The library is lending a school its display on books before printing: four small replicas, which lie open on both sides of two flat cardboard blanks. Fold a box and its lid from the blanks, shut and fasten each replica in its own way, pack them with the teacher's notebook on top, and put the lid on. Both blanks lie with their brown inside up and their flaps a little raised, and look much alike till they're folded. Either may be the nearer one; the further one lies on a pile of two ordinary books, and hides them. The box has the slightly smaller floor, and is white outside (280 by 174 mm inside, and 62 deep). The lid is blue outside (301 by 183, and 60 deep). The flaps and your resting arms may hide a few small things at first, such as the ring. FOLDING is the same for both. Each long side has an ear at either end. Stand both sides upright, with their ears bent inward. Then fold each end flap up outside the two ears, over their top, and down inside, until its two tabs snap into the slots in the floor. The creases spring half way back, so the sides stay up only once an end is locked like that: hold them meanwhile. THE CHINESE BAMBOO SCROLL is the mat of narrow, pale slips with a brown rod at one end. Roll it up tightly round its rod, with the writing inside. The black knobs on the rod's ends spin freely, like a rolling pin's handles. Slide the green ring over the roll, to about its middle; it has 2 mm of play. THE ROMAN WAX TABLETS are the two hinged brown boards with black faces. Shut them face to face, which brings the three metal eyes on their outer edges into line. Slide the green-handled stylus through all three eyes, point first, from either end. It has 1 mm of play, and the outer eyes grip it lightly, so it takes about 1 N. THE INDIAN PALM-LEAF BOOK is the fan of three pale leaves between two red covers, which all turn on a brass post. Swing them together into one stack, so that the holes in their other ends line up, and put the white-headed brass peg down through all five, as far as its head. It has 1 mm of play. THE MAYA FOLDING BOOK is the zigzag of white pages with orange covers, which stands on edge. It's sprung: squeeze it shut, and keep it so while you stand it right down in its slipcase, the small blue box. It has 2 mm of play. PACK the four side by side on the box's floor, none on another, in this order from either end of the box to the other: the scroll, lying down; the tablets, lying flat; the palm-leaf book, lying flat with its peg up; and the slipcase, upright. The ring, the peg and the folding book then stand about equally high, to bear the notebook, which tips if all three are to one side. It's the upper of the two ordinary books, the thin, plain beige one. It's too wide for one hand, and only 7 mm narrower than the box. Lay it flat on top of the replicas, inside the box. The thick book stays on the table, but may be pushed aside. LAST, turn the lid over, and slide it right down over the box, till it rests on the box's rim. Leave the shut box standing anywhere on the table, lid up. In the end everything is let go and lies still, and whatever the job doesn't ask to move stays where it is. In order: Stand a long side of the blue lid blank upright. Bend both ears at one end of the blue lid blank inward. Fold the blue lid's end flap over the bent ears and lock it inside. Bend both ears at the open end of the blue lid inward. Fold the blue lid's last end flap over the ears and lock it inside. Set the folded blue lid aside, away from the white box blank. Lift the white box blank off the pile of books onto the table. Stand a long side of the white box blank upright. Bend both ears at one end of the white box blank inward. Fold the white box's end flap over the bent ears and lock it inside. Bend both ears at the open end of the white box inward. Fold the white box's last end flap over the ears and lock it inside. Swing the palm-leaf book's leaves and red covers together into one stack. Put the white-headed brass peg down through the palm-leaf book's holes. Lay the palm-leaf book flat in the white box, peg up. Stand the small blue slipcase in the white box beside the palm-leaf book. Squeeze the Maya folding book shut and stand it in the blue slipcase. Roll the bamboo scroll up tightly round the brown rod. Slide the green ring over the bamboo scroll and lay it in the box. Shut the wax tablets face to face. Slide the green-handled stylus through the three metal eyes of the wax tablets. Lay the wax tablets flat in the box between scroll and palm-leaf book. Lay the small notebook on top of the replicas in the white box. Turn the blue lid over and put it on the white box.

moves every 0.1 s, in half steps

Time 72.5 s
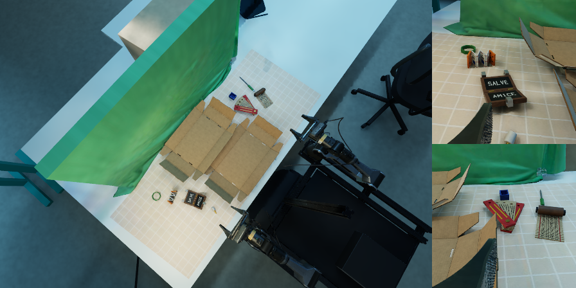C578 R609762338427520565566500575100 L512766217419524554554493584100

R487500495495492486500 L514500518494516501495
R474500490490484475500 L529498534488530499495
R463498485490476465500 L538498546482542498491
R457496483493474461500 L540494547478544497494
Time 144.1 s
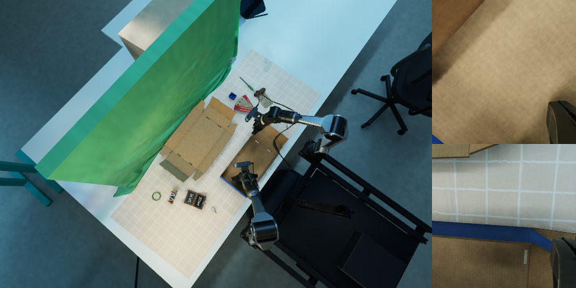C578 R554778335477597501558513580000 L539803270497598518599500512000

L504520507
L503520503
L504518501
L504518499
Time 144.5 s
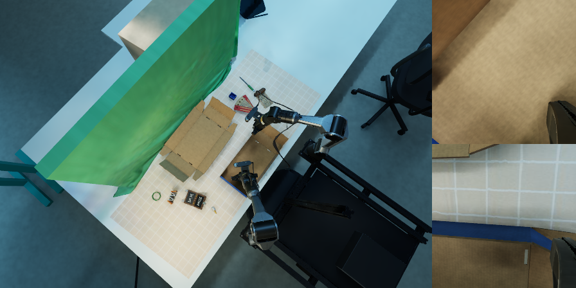C578 R554778335477597501558513580000 L539803271497598520599500512000

L504520499
L504520499
L504518499
L504518499
L504520499
L504520499
L504518499
L504518499
L504520499
L504520499
R505528514 L504520499
R508554527 L504518499
R510556525 L504520499
R511576515 L505520497
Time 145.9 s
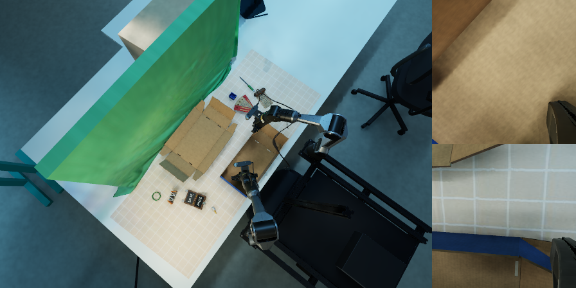C578 R555783339475597503559512580000 L539803271497598520599500512000

R509588504497500495500 L503520497
R506578499495500495500 L503520497
R525554481495500495500 L505520497
R543530465 L505520497
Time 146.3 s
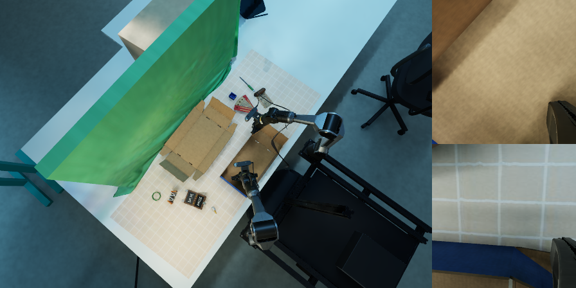C578 R557792339477597503559512580000 L539803271497598520599500512000

R551520449 L505520497
R549510440 L505520497
R533506430 L505520497
R526508424 L505520497
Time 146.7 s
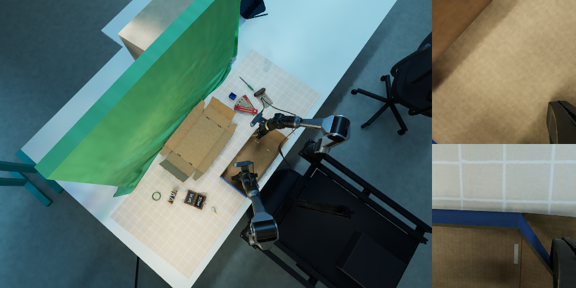C578 R563792333476597502559513580000 L539803271497598520599500512000

R539476441 L503520497
R556442462 L503520497
R575450462 L505520497
R587478453499498494500 L505520497
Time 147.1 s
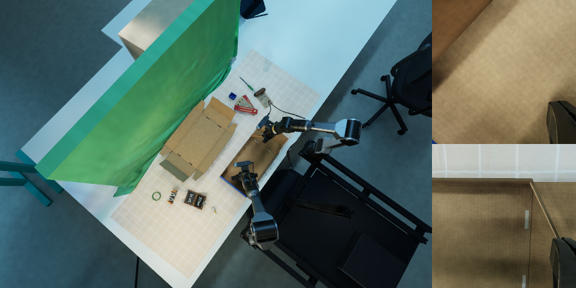C578 R570784324474596502559514579000 L539803271497598520599500512000

R588504449500498492500 L505520497
R587512447500498492500 L505518497
R585510446499498494500 L505520497
R582510448499498494500 L503520497
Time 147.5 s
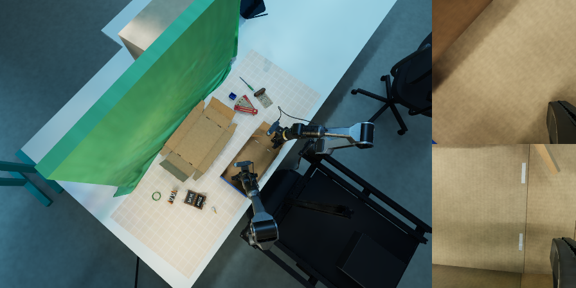C578 R582783316474597502559514580000 L539803271497598520599500512000

R584512448499498494500 L503520497
R586514449500498492500 L505520497
R583514452500500492500 L505518497
R568542465500500492500 L505520497
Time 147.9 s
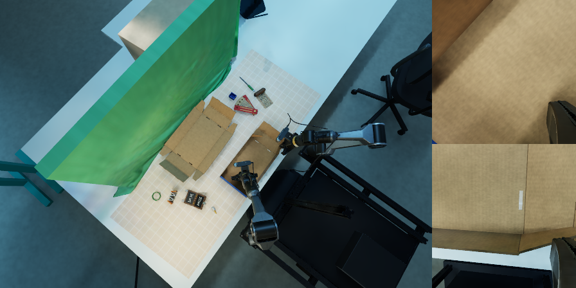C578 R594784308474597502559514580000 L539803271497598520599500512000

R551568475500500492500 L505520495
R537576484501500494500 L505518497
R501550504 L505520497
R474528525 L503520497
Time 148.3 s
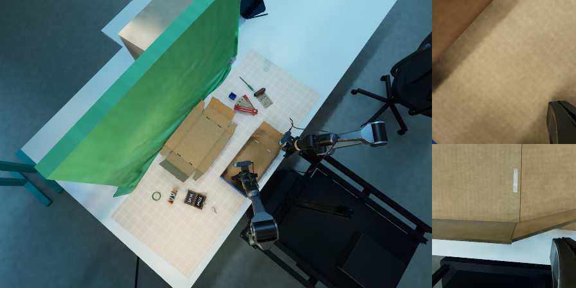C578 R597792307474597502560514579000 L539803271497598520599500512000

R455516534501496496500 L503520497
R441508531 L505520497
R435506515 L505518497
R429504504 L505518497
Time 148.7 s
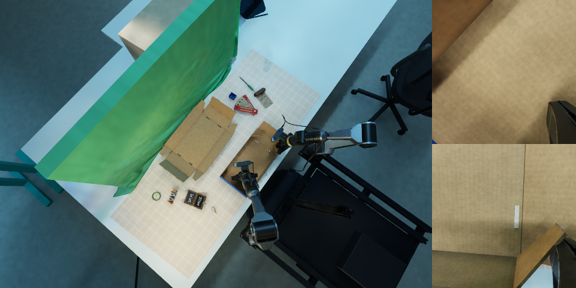C578 R588793312476597503559512580000 L539803271497598520599500512000

R455462516 L505520497
R480420532 L505520497
R512424546498482500500 L505520497
R533448549500466502500 L503518497
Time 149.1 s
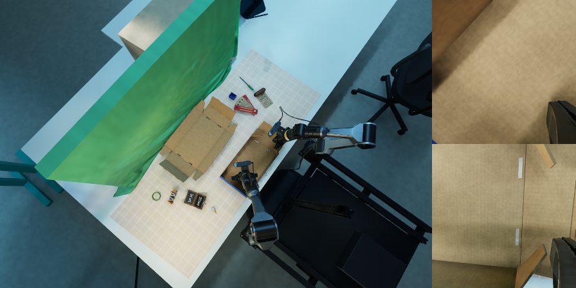C578 R583783317474596503558513580000 L539803271497598520599500512000

R538470548502454509500 L503520497
R536474548505450514500 L505520497
R534478545508450516500 L505520497
R537482544512452517500 L505520497
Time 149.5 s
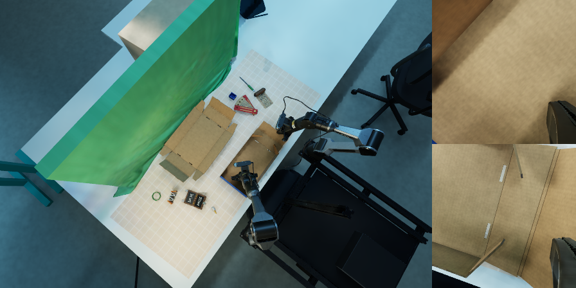C578 R588776329464593500534513593000 L539803271497598520599500512000

R537496542512452517500 L505518497
R539508544512452517500 L505520497
R533532533505448515500 L503520495
R528552519497446514500 L503520497
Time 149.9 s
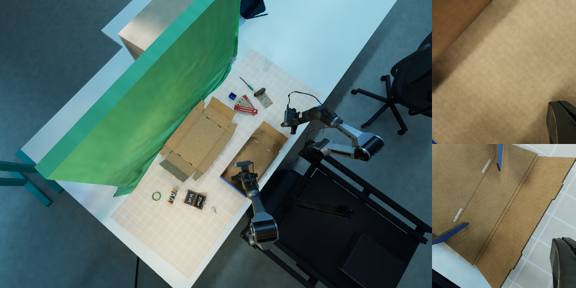C578 R594777339455589498509507599000 L539803271497598520599500512000

R518566502488446514500 L505520497
R509570490484446515500 L505520497
R500566482483450521500 L505518497
R497558477485456521500 L505518497
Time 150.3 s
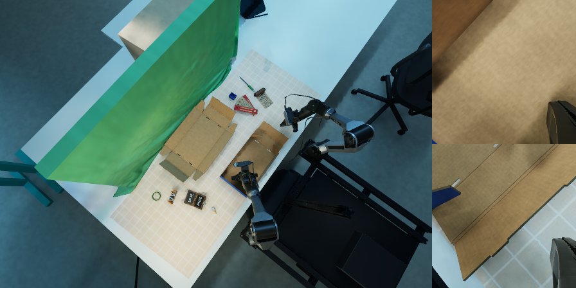C578 R596787341451585481481511598000 L539803271497598520599500512000

R496542474485466519500 L505520495
R489524469488480514500 L505520497
R486512464488490507500 L503520497
R485506461489496504500 L503520497
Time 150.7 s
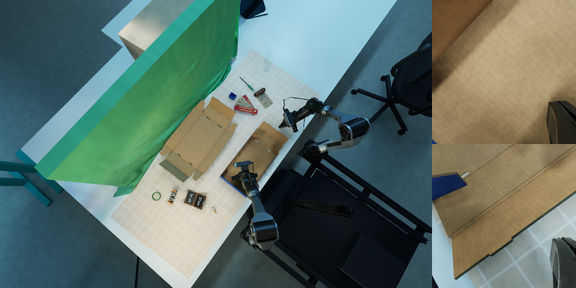C578 R595790339448581475471511595000 L539803271497598520599500512000

R489506467489496502500 L505518497
R489506469492498500500 L505520497
R489506471492500500500 L505520497
R487504468492500500500 L505518497
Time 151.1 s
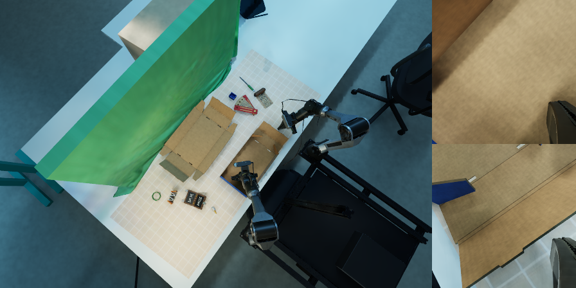C578 R593791337448581473469512594000 L539803271497598520599500512000

R487502470492500500500 L505520497
R490502473494500501500 L505520497
R495502478494500501500 L503520497
R496502481494500501500 L503520497
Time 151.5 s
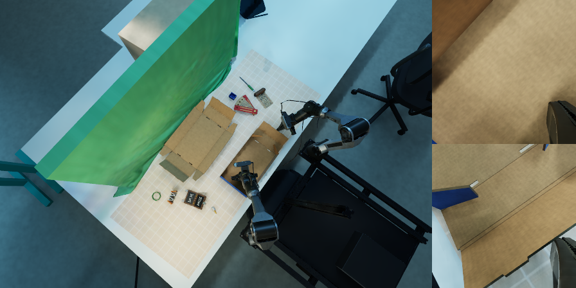C578 R592791335448581474469511595000 L539803271497598520599500512000

R496502481491500502500 L505518497
R496502481491500502500 L505518497
R498502481492500500500 L505520497
R498502483494500501500 L505520497
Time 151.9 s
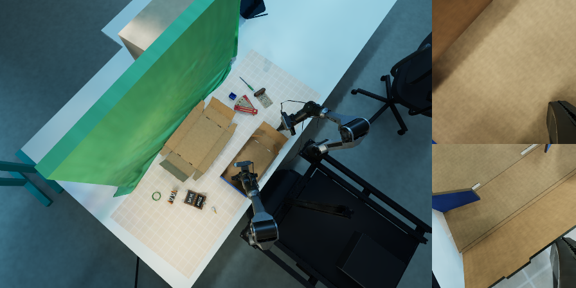C578 R592791334448581473470512595000 L539803271497598520599500512000

R499502487 L505520497
R500500492 L503520495
R499500496 L503520497
R501500496 L505520497
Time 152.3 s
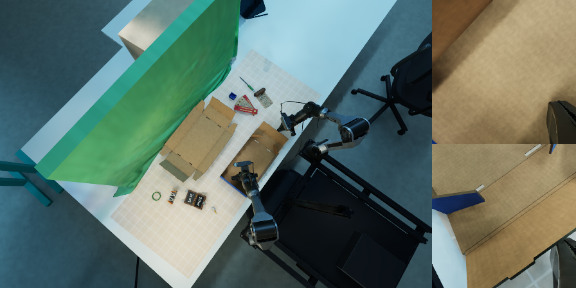C578 R592791333448580472470514595000 L539803271497598520599500512000

L505518497
L505518497
L505520495
L505520495
L505520497
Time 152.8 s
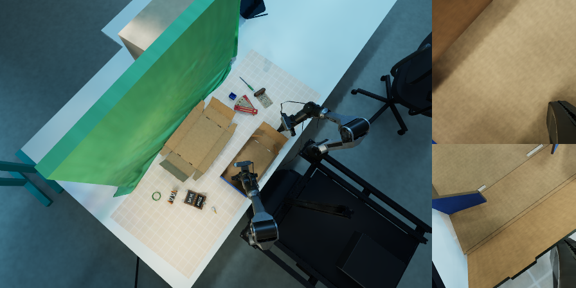C578 R592791333448580471470514594000 L539803271497598520599500512000

R492484490 L503520497
R482470479 L503520497
R476460470 L505520497
R474458469 L505518497
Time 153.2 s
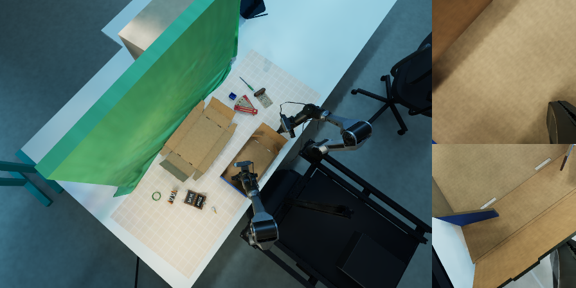C578 R589787329447580470470515594000 L539803271497598520599500512000

R502476507 L505520497
R529492544 L505520497
R531500551 L505520497
R512516544506506491500 L505520497
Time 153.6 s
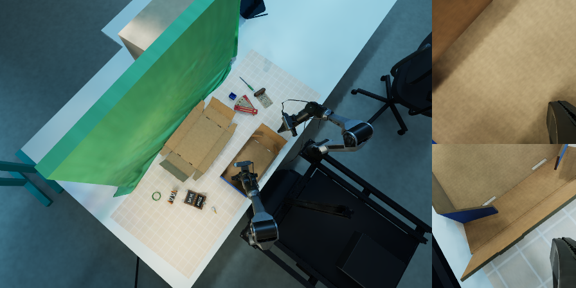C578 R591785331447579470471516594000 L539803271497598520599500512000

R492526533507514481500 L503520497
R481534535508524475500 L503520497
R477538538510532474500 L505520497
R476548523508524483500 L505518497
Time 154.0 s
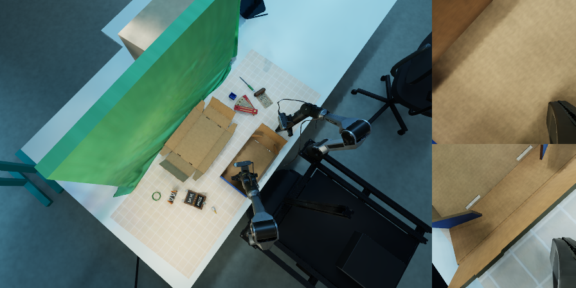C578 R589791334454586476484519597000 L539803271497598520599500512000

R475556508508514492500 L505520495
R475564494507504498500 L505520497
R475568484506502499500 L505520497
R472544481506502499500 L503520497
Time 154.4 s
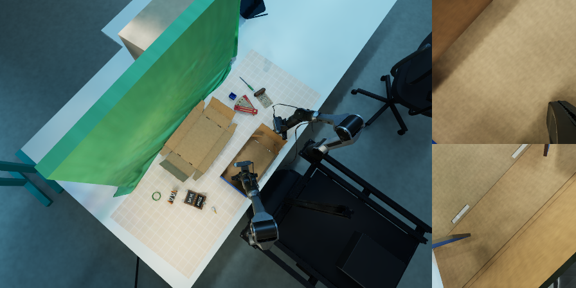C578 R585800331455587478488518598000 L539803271497598520599500512000

R470522478506502499500 L503520497
R471500477503506495500 L505520497
R473488477498514491500 L505518497
R471476468491522487500 L505520495
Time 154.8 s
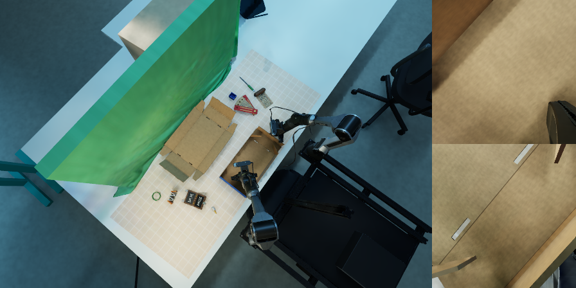C578 R582801328457589483496517598000 L539803271497598521599500513000

R470466462487526485500 L505520495
R472464462486532482500 L505520495
R475464474488538483500 L505520495
R478464482487542485500 L505520495
